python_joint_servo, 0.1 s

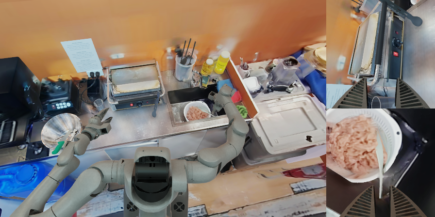R joints 9 -53 -67 -66 2 -51 64, 579 -455 155, 11 -3 -99, 73 -68 11, 29. L joints 137 44 -67 -161 1 19 -21, 399 296 421, 83 -21 -51, -55 -21 -81, 57. Camera -161 -30 1450, 51 -1 -86, 1 -100 2
right.servo_j([0.150, -0.925, -1.166, -1.156, 0.032, -0.893, 1.117])
right.gripper.move(0.029)
left.servo_j([2.390, 0.769, -1.171, -2.804, 0.010, 0.337, -0.362])
left.gripper.move(0.057)

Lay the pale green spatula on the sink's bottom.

right.servo_j([0.175, -0.888, -1.191, -1.088, 0.014, -0.851, 1.132])
right.gripper.move(0.031)
left.servo_j([2.370, 0.765, -1.167, -2.814, -0.031, 0.365, -0.356])
left.gripper.move(0.058)
